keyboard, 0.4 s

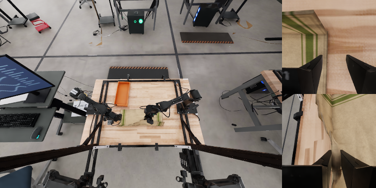R 25 911 160, -62 72 -33, 1 43 90, 12. L -275 961 152, 16 96 -23, -99 16 -1, 35. Camera 1029, -1 91 42, 100 2 0

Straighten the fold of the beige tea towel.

R> a1 f13 w16 k4 x7
